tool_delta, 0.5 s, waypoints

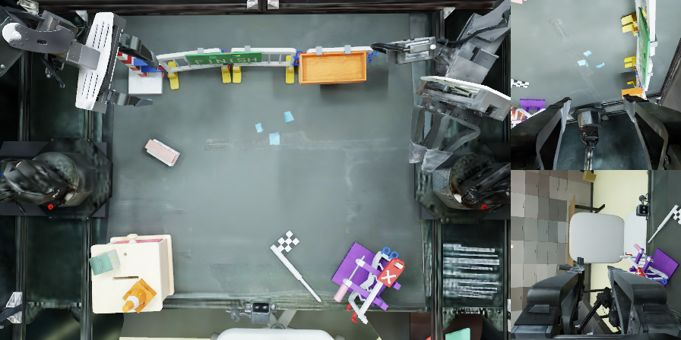R 220 479 24, -41 30 -86, -3 94 34, 26. L -201 597 167, 48 87 -7, 23 -5 97, 53. Camera 853, -3 100 2, 100 3 0

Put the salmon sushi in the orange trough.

R500500500500500500500 L604389506519500520501
